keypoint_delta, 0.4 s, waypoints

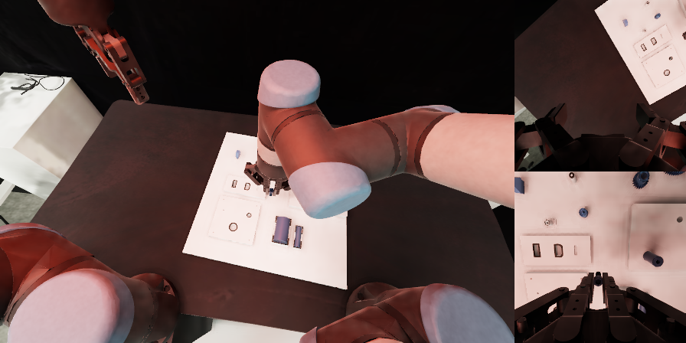R 44 462 234, 0 100 0, 98 0 -21, 11. L -214 239 314, -1 100 2, 71 2 -70, 85. Camera 548, 2 85 52, 100 -2 0

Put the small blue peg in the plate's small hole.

R445524459510500497489500501
